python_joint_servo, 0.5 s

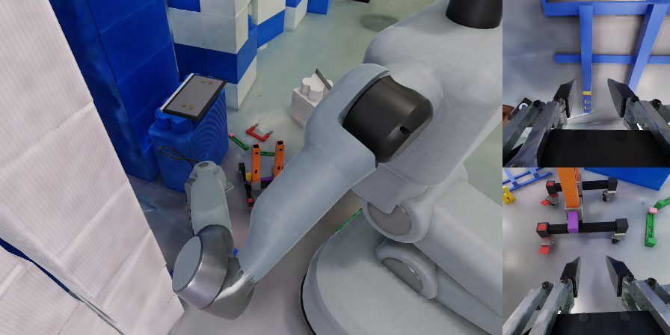R joints -71 39 -5 95 17 -8 -27, 330 -154 114, 35 61 -71, 87 -50 0, 35. L joints 53 -41 13 -91 41 36 66, 337 354 68, 5 18 -98, -100 -7 -6, 43. Camera -143 566 1000, 50 -44 -75, -66 -75 0
right.servo_j([-1.244, 0.673, -0.084, 1.657, 0.297, -0.148, -0.468])
right.gripper.move(0.035)
left.servo_j([0.927, -0.712, 0.234, -1.581, 0.721, 0.630, 1.146])
left.gripper.move(0.043)

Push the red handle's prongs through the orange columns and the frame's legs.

right.gripper.move(0.036)
left.servo_j([0.889, -0.760, 0.209, -1.494, 0.783, 0.567, 1.237])
left.gripper.move(0.044)
